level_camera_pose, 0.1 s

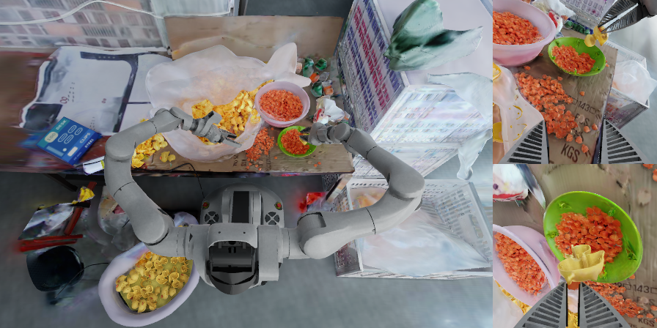R 281 1100 742, -34 78 53, -27 46 -85, 14. L -56 1115 714, 77 64 5, 33 -32 -89, 70. Camera 1268, 0 89 46, 100 0 0
R570775436466578553473546415014 L486779429577564505533468411070

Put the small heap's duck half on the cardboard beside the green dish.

R584774442479573565473559424010 L475781435562578511544477413072
